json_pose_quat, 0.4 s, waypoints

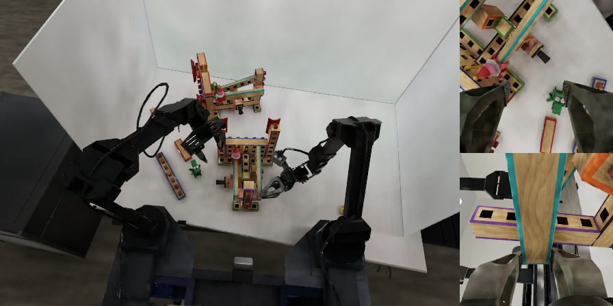R 147 -59 128, -54 84 -5, 11 1 -99, 31. L 247 113 211, -12 -26 -96, -72 69 -9, 57. Camera -197 31 996, 50 3 -87, 7 -100 1
{"right": {"position": [0.147, -0.059, 0.128], "rotation": [0.670, -0.685, -0.240, 0.159], "gripper": 0.031}, "left": {"position": [0.247, 0.113, 0.211], "rotation": [0.107, 0.381, -0.913, 0.096], "gripper": 0.057}}

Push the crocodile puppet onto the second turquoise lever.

{"right": {"position": [0.150, -0.058, 0.129], "rotation": [0.671, -0.684, -0.245, 0.148], "gripper": 0.000}, "left": {"position": [0.274, 0.167, 0.217], "rotation": [0.118, 0.289, -0.948, 0.059], "gripper": 0.056}}
